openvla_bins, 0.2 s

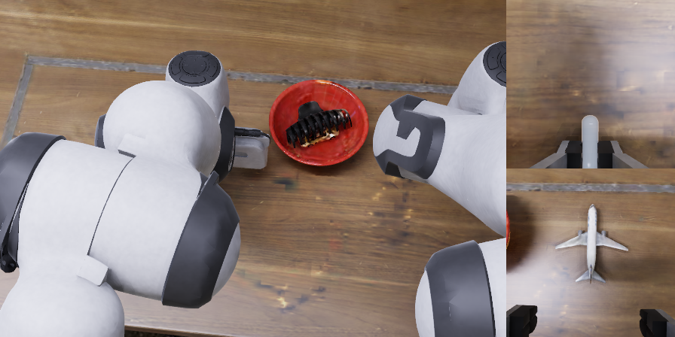R 301 -22 1137, 2 34 94, 100 8 -4, 78. L -78 -3 1260, 0 46 89, -100 -8 4, 10. Camera 1135, 0 -46 -89

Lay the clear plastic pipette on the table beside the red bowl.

128 128 128 128 128 128 255 129 128 129 128 128 128 13
